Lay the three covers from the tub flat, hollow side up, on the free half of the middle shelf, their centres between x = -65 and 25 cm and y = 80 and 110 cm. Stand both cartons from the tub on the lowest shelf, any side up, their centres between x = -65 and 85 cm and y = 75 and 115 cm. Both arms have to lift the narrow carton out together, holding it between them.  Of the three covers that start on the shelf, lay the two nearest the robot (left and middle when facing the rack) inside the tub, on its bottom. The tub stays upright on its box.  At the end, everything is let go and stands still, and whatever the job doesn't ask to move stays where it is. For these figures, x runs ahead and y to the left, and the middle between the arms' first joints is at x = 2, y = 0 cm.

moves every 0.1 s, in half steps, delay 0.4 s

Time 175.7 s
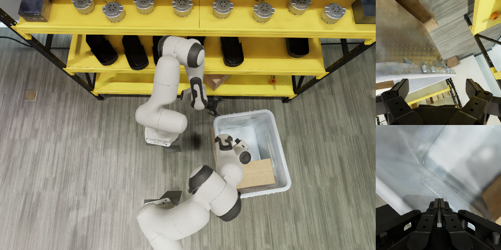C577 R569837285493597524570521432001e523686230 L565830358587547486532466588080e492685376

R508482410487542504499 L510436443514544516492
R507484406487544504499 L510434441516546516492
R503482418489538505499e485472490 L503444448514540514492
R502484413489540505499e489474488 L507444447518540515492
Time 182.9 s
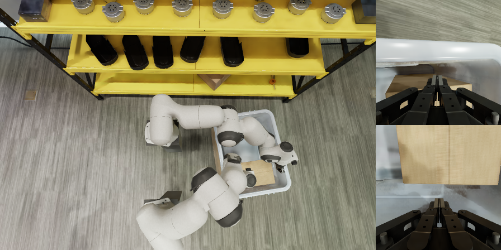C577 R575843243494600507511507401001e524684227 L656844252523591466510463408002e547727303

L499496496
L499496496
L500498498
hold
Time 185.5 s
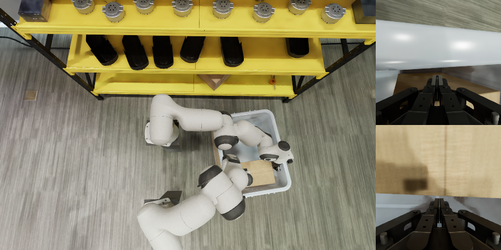C577 R574861241490599505513506401001e532699229 L655859255518592466512463408002e545746301

R514508502502502484499 L479508479495508520498
R510506499502502488499e515510482 L485508478494506513498
R514504500501500492499 L485510474495504507498
R518504499 L482510471
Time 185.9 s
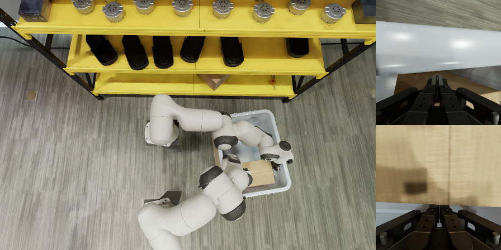C577 R576862242494600506513507401001e533700229 L654860255513593465512464408002e544747301

R518502499 L482508471e504482486
R518502500 L482508471e504482486
R518502500 L482508473
R518502500 L482508473
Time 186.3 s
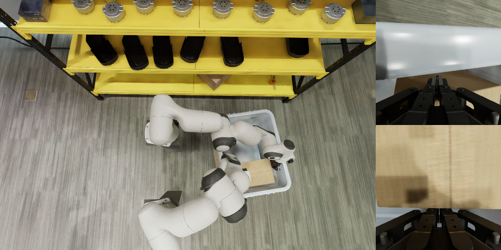C577 R577862242500600507512507401001e534701226 L652860256505593464512464407002e543751300

R518502500 L482508473
R518502500 L482508473
R518502500 L481508475
R518502500 L481508479
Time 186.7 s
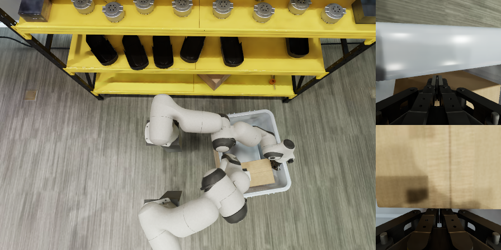C577 R577862242500600507512507401001e535701226 L652860256505593463511463408002e543751299

R518502500 L478508483
R518502500 L480508485497500506498
R518502500 L480508487497500506498
R518502500 L480508487497500506498
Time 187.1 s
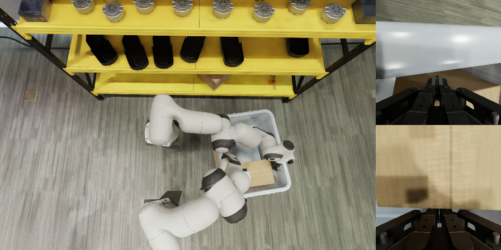C577 R577862242500600507512507401001e535701226 L652860254507593464510463408002e543751298

R518502500 L480508487497500508498
R518502500 L480508487497500508498
R518502500 L480508487497500508498
R518502500 L480508487497500508498
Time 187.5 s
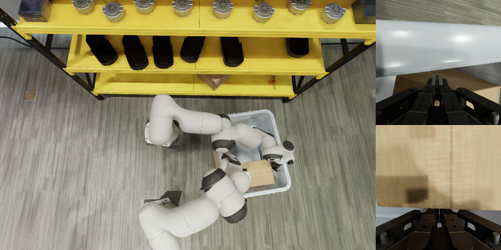C577 R577862242500600507512507401001e535701226 L652860254507593464510463407002e543750298

R518502500 L480508487497500508498
R518500500 L480508487497500508498
R524476503 L471490488497500508498
R527450506 L463472489497500510498
R527410512499498496499 L458434494496500512498
R526370518499498494499 L453398502496502516498
R524324530501498492499 L450358513494502517498
R522340531503500492499 L450384511494502517498
